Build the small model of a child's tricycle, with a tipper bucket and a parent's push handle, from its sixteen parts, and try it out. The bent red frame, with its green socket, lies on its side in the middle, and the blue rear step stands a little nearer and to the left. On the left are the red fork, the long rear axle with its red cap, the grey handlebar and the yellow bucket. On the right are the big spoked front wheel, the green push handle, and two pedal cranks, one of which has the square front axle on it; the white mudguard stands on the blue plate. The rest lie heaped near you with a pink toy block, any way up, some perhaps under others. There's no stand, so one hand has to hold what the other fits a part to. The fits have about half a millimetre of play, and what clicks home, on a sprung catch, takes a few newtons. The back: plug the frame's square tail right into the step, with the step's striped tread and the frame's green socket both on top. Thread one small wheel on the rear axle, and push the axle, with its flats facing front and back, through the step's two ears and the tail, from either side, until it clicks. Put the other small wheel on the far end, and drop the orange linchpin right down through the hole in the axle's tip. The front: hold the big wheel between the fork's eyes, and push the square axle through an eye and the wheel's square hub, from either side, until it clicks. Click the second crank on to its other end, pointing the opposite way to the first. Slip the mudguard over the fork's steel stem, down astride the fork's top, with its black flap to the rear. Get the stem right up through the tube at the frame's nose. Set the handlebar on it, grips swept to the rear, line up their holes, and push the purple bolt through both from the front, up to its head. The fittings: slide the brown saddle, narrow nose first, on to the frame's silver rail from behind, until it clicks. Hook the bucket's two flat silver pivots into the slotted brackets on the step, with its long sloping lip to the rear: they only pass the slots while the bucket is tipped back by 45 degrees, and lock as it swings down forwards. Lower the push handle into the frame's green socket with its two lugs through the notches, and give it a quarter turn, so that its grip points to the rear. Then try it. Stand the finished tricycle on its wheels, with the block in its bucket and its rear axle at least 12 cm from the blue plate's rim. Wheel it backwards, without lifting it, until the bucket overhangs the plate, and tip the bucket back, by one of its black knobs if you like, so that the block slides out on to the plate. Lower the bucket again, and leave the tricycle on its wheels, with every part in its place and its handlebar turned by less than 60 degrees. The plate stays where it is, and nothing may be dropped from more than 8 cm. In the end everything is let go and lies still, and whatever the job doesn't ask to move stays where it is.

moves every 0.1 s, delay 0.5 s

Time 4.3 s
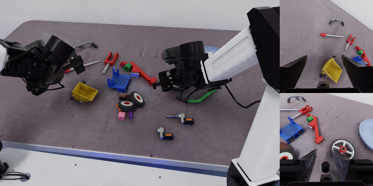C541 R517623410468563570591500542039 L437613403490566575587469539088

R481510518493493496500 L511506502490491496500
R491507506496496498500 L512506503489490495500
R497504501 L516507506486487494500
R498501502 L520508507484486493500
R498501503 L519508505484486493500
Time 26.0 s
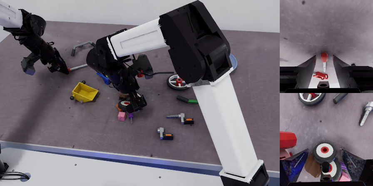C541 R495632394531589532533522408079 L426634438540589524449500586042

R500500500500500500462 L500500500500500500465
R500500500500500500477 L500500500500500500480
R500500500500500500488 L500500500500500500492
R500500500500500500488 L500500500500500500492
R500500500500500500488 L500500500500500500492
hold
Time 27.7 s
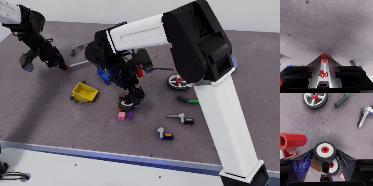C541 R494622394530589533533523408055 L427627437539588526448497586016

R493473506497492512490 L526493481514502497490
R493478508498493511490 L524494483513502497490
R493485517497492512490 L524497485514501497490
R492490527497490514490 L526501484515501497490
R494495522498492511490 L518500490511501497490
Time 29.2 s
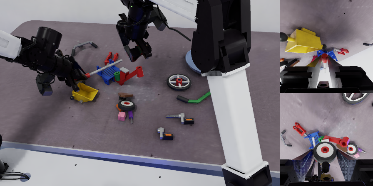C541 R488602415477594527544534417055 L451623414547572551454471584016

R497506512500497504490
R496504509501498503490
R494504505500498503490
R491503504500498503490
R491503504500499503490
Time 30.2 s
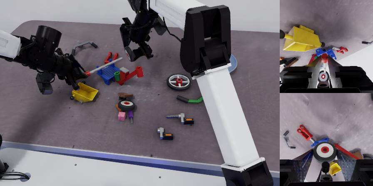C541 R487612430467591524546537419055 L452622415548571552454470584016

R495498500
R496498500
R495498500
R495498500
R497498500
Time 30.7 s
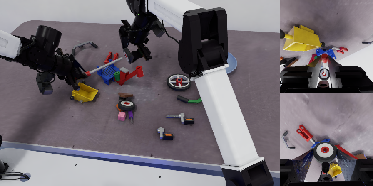C541 R486613431466591524546538420055 L452622415548571552454470584016

R498499500
hold
hold
R497501499
R495503499
R495503499
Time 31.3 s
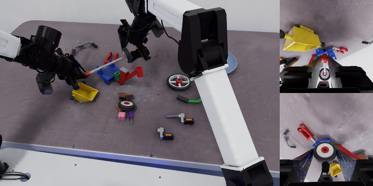C541 R485613431465590524546539420055 L452622415548571552454470584016

R498502500
R501502501
R501502501
R501502501
R501502501
R501502500
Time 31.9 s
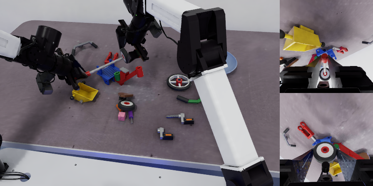C541 R483613430464590524546540421055 L452622415548571552454470584016

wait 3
R500501500
R500502500
hold
hold
R499501499
R498501499
R497500500
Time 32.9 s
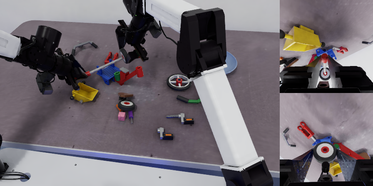C541 R483614430464590524546540420055 L452622415548571552454470584016

R496498501
R497497500
R498498499
R500499499
R500499498
R500499499
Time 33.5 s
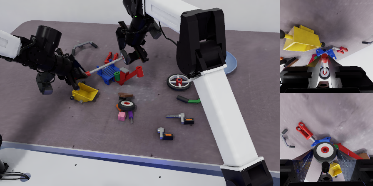C541 R483614430465590524546539420055 L452622415548571552454470584016

R499498501
R498498502
R498498502
R498498501
R498498500
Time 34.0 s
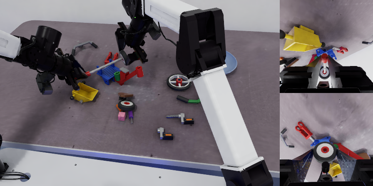C541 R483615429465591524546539420055 L452622415548571552454470584016

R498498499
R499499498
R497500497
R494500496
R492498497
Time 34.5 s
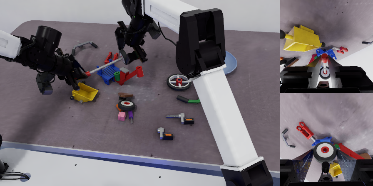C541 R482614430465590524546539420055 L452622415548571552454470584016

R494498498
R497498499
hold
hold
hold
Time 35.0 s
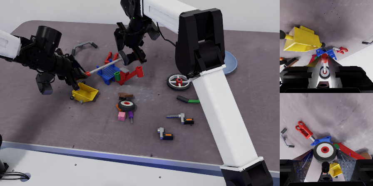C541 R481615429465591524546539420055 L452622415548571552454470584016

R493500497
R486502494
R482503492
R481503492
R489502496
R490502496
R488503495
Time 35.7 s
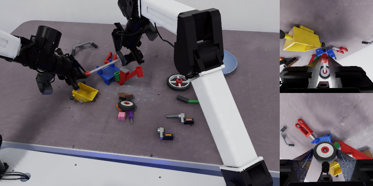C541 R478616428465590524546539420055 L452622415548571552454470584016

R487503494
R490502496
R492502497
R491502497
R490502497501500502490
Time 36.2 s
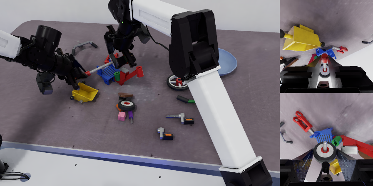C541 R473616425465591525546539420055 L452621415548571552454470583016

R490502497
R491501497
R495499498
R498499500
hold
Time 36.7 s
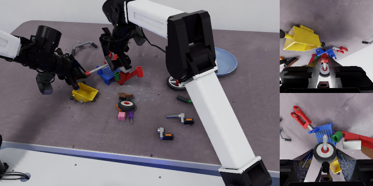C541 R469618424465590525546539420055 L452622415548571552454470584016

hold
hold
hold
R500499500500500500516
R500499500500500500516
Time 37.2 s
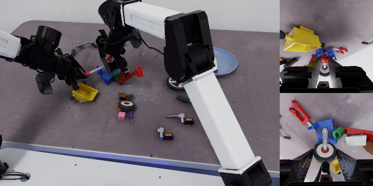C541 R467618423464590525545540420055 L451622415547571552454470583016

R500499500500500500511
hold
hold
hold
hold
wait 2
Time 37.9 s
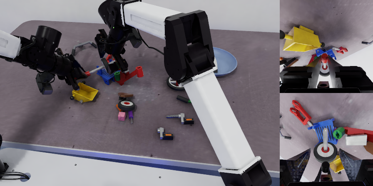C541 R467618423464590525545540421069 L451622415548571552454470583016

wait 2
R509489499 L491488515
R517477498 L482476529
R519474497501496500500 L479472532500499500490
R520483492499492497500 L474475533501495502490
R520494488497491494500 L475479531502493503490
R511495491500488495500 L482480525500497502490
R506491494503486496500 L483483523
R504491495504486497500 L483482522499499501490
R505493495504486496500 L484482520499498500490
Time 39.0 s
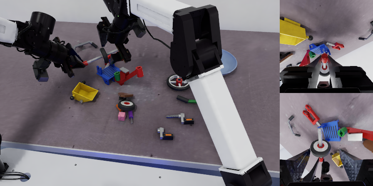C541 R473608422463589526548542423070 L445611427548570552453470583016

R505494496504485496500 L484481521498497500490
R504495497503486496500 L484482521498497500490
R504497497504484496500 L496499500498496500490
R505500496504482494500 L508516480498495500490
R503501497503486496500 L508515482499495500490
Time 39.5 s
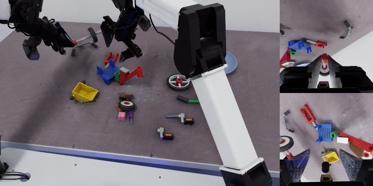C541 R476605420464591523563541434070 L438602438546570554451469581016

R503501498503487496500 L508512485501496500490
R503501499503486496500 L509515482502496500490
R503501499503487496500 L509515482500497500490
R504503498503485495500 L510514482
R504503498505482494500 L511516479501497500490
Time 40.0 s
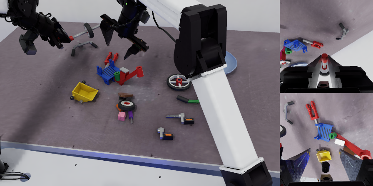C541 R478602419466592520580540455070 L438603437543571555447471579016

R504504499505480494500 L513520475501497500490
R503504500506480493500 L513520476501496500490
R502505500503487495500 L506510488501496500490
R502505500504487495500 L501502498501497500490
R502506499504484495500 L497498503
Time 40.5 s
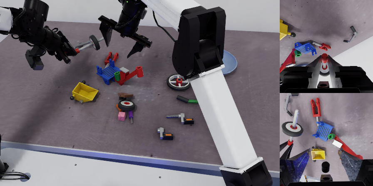C541 R479602418467593518589537474070 L443611427542572556446471579016

R501508500505480494500 L498499501
R500508501506479494500 L498499501
R500510501506479493500 L498499501
R500511502506480493500
R498513502506479494500
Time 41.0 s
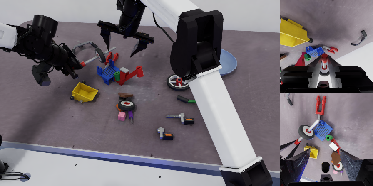C541 R481603418471594517596529502070 L447616420541571557444471577016

R497514502506479494500
R497514503506479494500
R496513504506479494500
R495517504505480494500
R495517504505483495500
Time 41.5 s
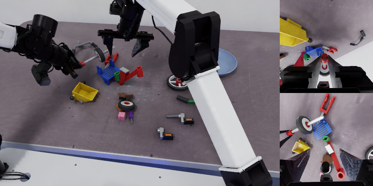C541 R482607418475595517593519530070 L447616421540571557443470577016

R495513504504486497500
R495510504504489498500
R495509503503491499500
R495509502502492499500
R495508502502492499500
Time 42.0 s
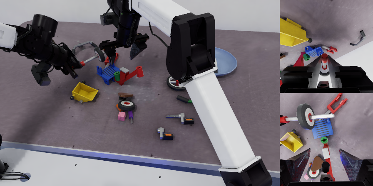C541 R481614419480596517582507557070 L447616421540571558443470577016

R496510502502492498500
R496510502501493499500
R496507501501495500500
R497504500
R497502500
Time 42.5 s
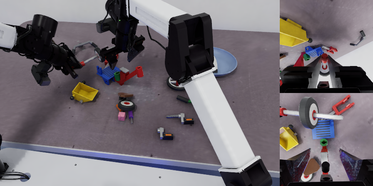C541 R480617421480596519573502568070 L447616421540571557443470577016

R497499500
R497499500
R497499500
R498500500
hold
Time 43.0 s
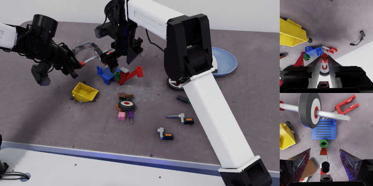C541 R480620421481596519569499572070 L447616421540571557443470577016

hold
hold
hold
R497508500499500500478
R495514501499500500478
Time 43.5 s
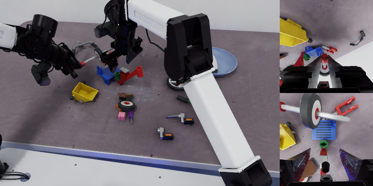C541 R480619421481596519569499573070 L447616421540571557443470577016

R494517502499500500488
R495515501
R497511502
R497510502
R498510501
R498511501
R498510502
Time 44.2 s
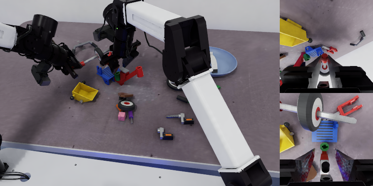C541 R478624422481596519568499573049 L447616421540571557443470577016

R498510502
R498507501
R499504500
R499502500
hold
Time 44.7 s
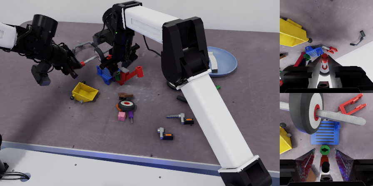C541 R477627423481596519568499573049 L447616421540571557443470577016

hold
hold
R500501500500500500462
R500501500500500500462
R500501500500500500476
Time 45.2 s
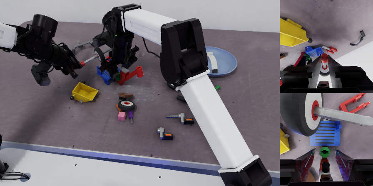C541 R477629423481596519568499573049 L447616421540571557443470577016

R500501500500500500488
R500501500500500500488
R500501500500500500488
hold
hold
hold
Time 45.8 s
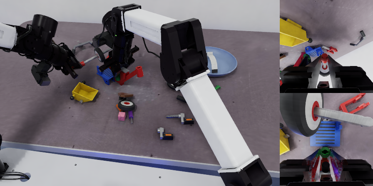C541 R477629423481596519568499573024 L447616421540571557443470577016

hold
R501486497
R502472495
R508477483502502502490
R514489472505504504490
R511494478506504505490
R508490491511506509490
R512488495514509511490
R516485497516511512490
R519482501517512513490
R522483503516512513490
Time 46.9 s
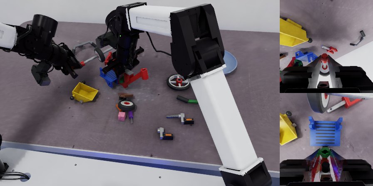C541 R482625412480596520570500572024 L447616421540571557443470577016

R523484504516512513490
R522487506516512512490
R520488508517512512490
R519493515517512512490
R519495522517512512490
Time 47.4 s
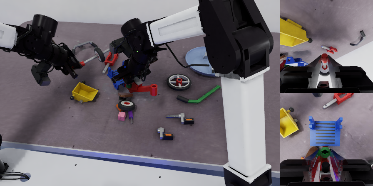C541 R490623406469586541579500561024 L447616421540571557443470577016

R513493534512508509490
R507491543507504505490
R502489531505501503490
R500489514504500502490 L502502496493501497490
R498490505503500501490 L504504492486503494490
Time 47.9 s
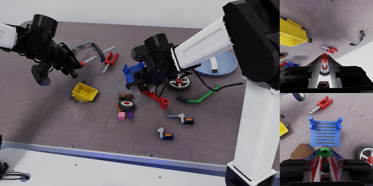C541 R501626409465569564589502546024 L447616421540571557443470577016

R498490505 L506507488480504493490
R498490505503500501490 L507509485478504493490
R499490505503500501490 L507508484478504492490
R499492504 L506507484479504492490
R499494503 L506507484479504492490
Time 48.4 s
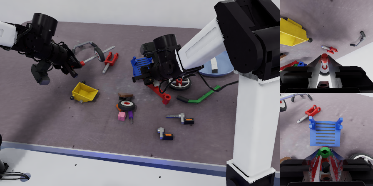C541 R504626417465566567590504543024 L447615420542574553443476579016

R500496501 L507506484478504492490
R500498500 L507506484478504492490
L507506483478504492490
L507505483478505492490
L507504483478505491490
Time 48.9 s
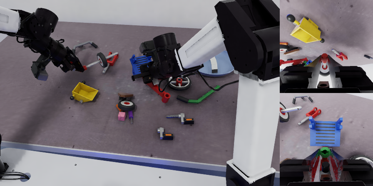C541 R503624418465565568590504543024 L450618415554581523447512584016

L506504482478504491490
L506504482478504491490
L507503483478504491490
L507502483477504491490
L506501482477504491490
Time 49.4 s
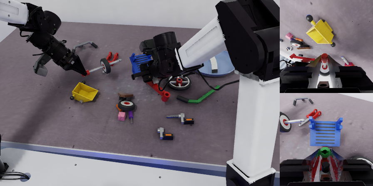C541 R503623418465564568590504543024 L452620412563578498454540579016

L506500482477503492490
L504499486484502494490
L505498491489501496490
L507497495492500497490
L509498496492500497490
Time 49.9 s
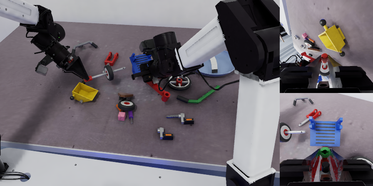C541 R503623418465564568590504543024 L454622407570565471465567565016

L510499495491500497490
L509499495491499498490
L506498495493499498490
L504498495494499499490
L502498495494499499490
